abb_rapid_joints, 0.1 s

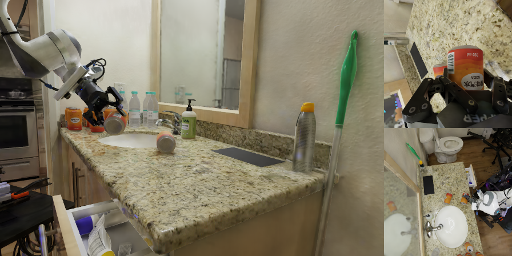R joints -21 -11 -14 -158 -96 147 35, 333 -311 108, 10 -71 -70, -20 67 -71, 65. Camera -294 -838 211, 92 38 -15, 38 -92 3
MoveAbsJ [-21.0,-10.6,-14.2,-158.1,-95.9,146.7,34.6], vmax, fine, tool0;
g_MoveTo 65.2;

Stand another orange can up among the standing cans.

MoveAbsJ [-21.4,-15.5,-14.1,-161.4,-97.1,145.3,35.4], vmax, fine, tool0;
g_MoveTo 25.5;
